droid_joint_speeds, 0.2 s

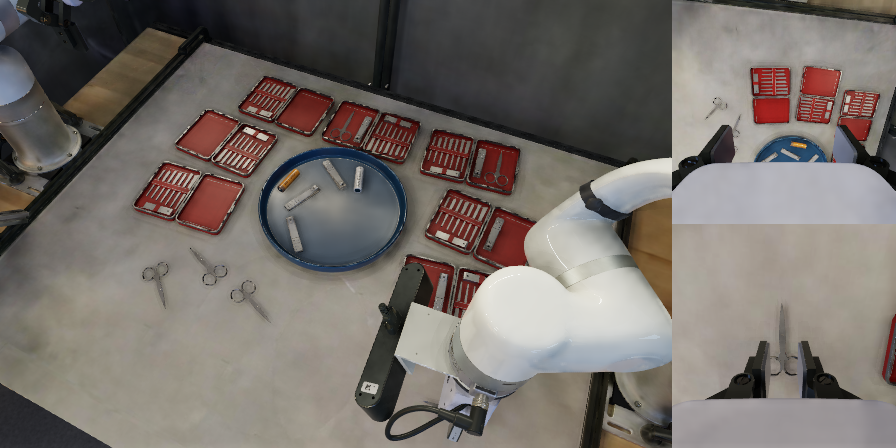R joints 36 -14 -6 18 -7 31 34, -152 -283 54, 1 0 -100, 100 6 1, 22. L joints 0 -37 -1 51 4 91 -2, 19 273 337, 8 9 -99, 99 7 8, 89. Camera -358 -215 703, 50 23 -83, 40 -91 -1

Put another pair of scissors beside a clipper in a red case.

[-0.01, 0.25, 0.00, -0.02, -0.01, -0.27, 0.01, 0.76, 0.00, 0.00, 0.00, 0.00, 0.00, 0.00, 0.00, 0.00]
